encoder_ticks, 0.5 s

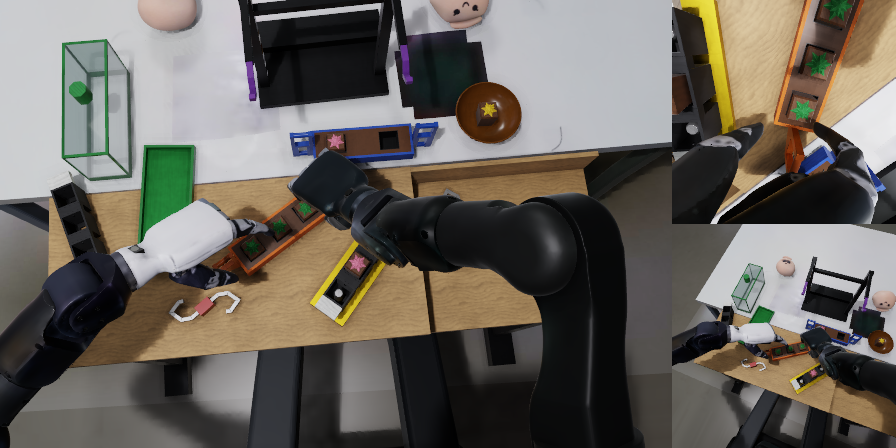R joints -106 -14 133 2 51 13 -24, 466 33 92, 0 6 -100, 65 76 5, 42, tips -3 91 169, -5 150 186, -15 93 120, -33 96 122, -55 97 120. L joints -42 56 -36 -19 -5 3 -34, 385 125 175, -24 -47 -85, 69 -70 19, 65, tips -2 98 161, -2 185 164, 8 104 106, 27 105 107, 46 109 109. Camera 223 20 1014, 23 -2 -97, -7 -100 0
846,1894,3564,2073,2623,2193,1771,42,-3,91,169,-5,150,186,-15,93,120,-33,96,122,-55,97,120,1573,2687,1642,1834,1992,2082,1665,65,-2,98,161,-2,185,164,8,104,106,27,105,107,46,109,109

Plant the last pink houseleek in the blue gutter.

810,1736,3591,1891,2644,2173,1683,48,-3,91,169,-5,150,186,-15,93,120,-33,96,122,-55,97,120,1475,2535,1548,1874,2046,2171,1622,70,-2,98,161,-2,184,164,8,104,106,27,105,107,46,109,109
